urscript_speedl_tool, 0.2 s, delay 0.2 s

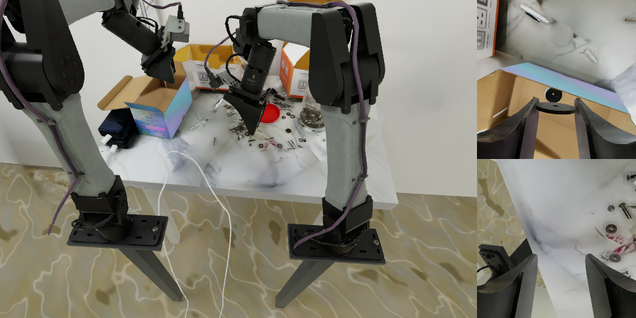R 47 463 480, -27 91 -32, 27 39 88, 47. L -174 394 609, 64 74 21, 7 21 -98, 34. Camera 571, 2 78 62, 100 -2 0

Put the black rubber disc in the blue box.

speedl(in_tool([0.010, 0.057, 0.072, -0.51, -0.29, -0.65]), a=5) # right
rq_move(114) # right
speedl(in_tool([-0.118, 0.004, 0.189, -0.31, -0.21, 0.17]), a=5) # left
rq_move(185) # left
